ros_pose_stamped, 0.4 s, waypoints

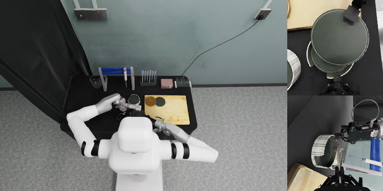R 334 -46 91, 52 77 -37, 21 30 93, 4. L 367 82 44, -1 -28 -96, -100 5 -1, 0. Camera -153 -29 1329, 49 -1 -87, 2 -100 2
right_pose: {position: {x: 0.3344, y: -0.0460, z: 0.0909}, orientation: {x: 0.244, y: 0.790, z: 0.538, w: 0.164}}
right_gripper: {position: 0.0036}
left_pose: {position: {x: 0.3673, y: 0.0821, z: 0.0438}, orientation: {x: 0.681, y: -0.718, z: 0.101, w: 0.102}}
left_gripper: {position: 0.0000}

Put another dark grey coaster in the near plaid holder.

right_pose: {position: {x: 0.3422, y: -0.0330, z: 0.0892}, orientation: {x: 0.241, y: 0.798, z: 0.528, w: 0.161}}
right_gripper: {position: 0.0000}
left_pose: {position: {x: 0.3673, y: 0.0820, z: 0.0436}, orientation: {x: 0.681, y: -0.718, z: 0.101, w: 0.102}}
